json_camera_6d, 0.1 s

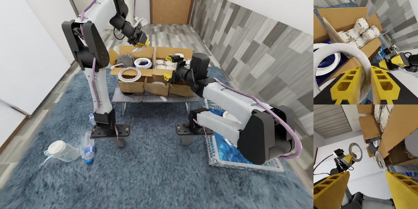R 54 -201 565, -71 -47 52, -8 79 60, 78. L -62 -330 584, 74 34 58, 56 15 -81, 17. Camera 799, 2 -61 -79
{"right": {"position": [0.054, -0.201, 0.565], "rotation": [0.702, -0.381, 0.602, -0.085, 0.794, 0.602], "gripper": 0.078}, "left": {"position": [-0.062, -0.330, 0.584], "rotation": [0.363, -0.928, 0.080, 0.564, 0.150, -0.812], "gripper": 0.017}}

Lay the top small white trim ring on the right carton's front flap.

{"right": {"position": [0.054, -0.201, 0.565], "rotation": [0.702, -0.381, 0.602, -0.084, 0.795, 0.601], "gripper": 0.078}, "left": {"position": [-0.053, -0.327, 0.558], "rotation": [0.198, -0.940, 0.278, 0.528, -0.137, -0.838], "gripper": 0.009}}
